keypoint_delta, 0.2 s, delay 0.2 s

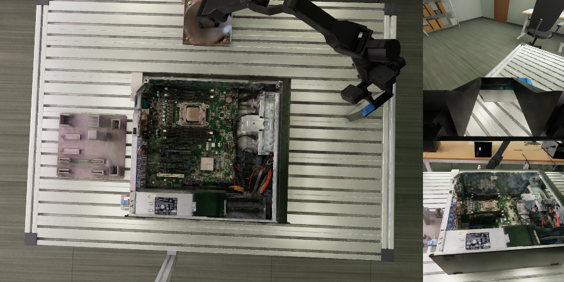R 488 1233 183, 52 53 -66, -79 1 -62, 59. Camera 1399, 0 100 5, 100 0 0

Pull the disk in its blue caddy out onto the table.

R500501500494500495505500504
